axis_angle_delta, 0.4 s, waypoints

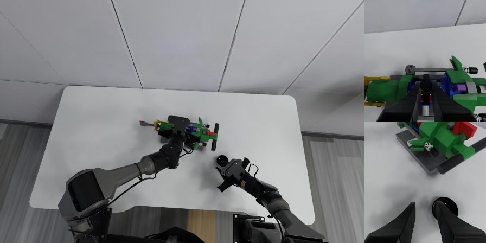R 224 -192 87, 51 54 -67, 73 -68 0, 29. L 366 -26 138, 70 -13 -70, -16 -99 3, 16. Camera 58 -45 958, 38 3 -92, 5 -100 -1

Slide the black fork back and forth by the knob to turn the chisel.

right position: 0.0 0.0 0.0; rotation: -0.42 -0.11 -0.90 0.1; gripper: 3.0
left position: 0.8 4.5 -0.9; rotation: 0.63 0.14 0.77 6.4; gripper: 0.0
